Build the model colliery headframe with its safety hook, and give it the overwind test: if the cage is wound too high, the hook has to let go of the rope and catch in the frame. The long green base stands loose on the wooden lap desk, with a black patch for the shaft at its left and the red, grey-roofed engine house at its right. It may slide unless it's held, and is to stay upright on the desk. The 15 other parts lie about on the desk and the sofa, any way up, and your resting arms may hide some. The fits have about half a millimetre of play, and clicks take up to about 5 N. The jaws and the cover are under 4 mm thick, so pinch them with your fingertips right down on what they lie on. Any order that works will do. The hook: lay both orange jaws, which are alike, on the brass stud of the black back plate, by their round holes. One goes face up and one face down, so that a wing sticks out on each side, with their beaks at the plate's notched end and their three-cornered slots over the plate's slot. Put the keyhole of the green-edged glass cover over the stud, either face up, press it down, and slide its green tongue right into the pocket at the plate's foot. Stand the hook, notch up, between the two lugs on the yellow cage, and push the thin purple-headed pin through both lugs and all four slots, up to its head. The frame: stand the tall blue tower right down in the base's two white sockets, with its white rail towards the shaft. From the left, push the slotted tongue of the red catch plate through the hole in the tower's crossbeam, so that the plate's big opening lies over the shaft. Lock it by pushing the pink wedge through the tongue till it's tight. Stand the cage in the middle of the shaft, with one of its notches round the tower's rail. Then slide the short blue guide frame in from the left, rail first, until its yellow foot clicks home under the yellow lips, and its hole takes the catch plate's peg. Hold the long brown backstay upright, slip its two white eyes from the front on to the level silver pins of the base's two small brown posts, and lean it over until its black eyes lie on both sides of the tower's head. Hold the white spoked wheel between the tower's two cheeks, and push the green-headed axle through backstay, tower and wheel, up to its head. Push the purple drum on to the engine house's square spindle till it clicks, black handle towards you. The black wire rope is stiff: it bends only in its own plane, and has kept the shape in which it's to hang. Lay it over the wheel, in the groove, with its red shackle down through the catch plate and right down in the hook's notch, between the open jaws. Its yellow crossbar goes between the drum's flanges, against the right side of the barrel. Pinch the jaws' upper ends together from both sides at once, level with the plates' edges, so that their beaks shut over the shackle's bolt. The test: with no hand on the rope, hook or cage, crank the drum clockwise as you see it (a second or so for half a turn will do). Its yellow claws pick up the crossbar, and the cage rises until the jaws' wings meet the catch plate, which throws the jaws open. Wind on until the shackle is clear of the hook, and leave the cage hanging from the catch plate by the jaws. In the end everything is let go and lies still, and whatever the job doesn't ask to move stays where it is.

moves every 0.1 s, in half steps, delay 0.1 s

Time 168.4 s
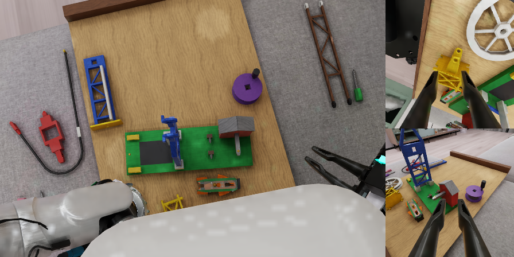C579 R543657271422525557559500581014e597611233 L481676244527596491445524580026e435612235

L504504501509512505500
L504504503509510505500
L504504503509510505500
L504504503510510503500
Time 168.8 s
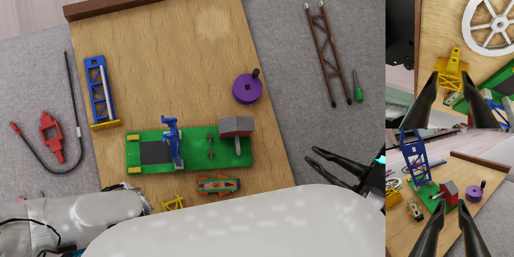C579 R543657271422525557559500581014e597611233 L481677244523597495451516586026e437613237

L504504503510510503500
L502502502508508503500
L502502502508508503500
L503502505509510505500
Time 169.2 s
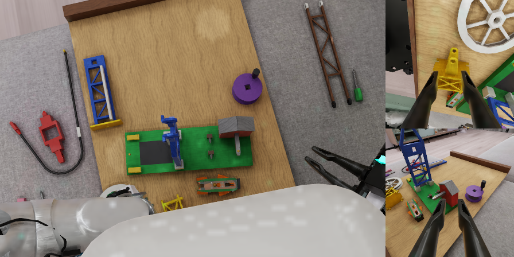C579 R543657271422525557559500581014e597611233 L482678244520598499456510589026e438613238

L504502503509510505500
L504502503510510503500
L504504503509510505500
L503504505507508505500
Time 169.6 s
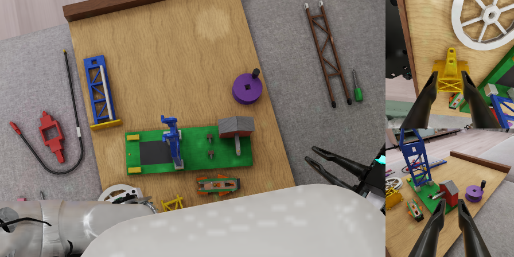C579 R543657271422525557559500581014e597611233 L482679245517599504463503593026e439613239

hold
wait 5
L500500500
L500504498
L500506498
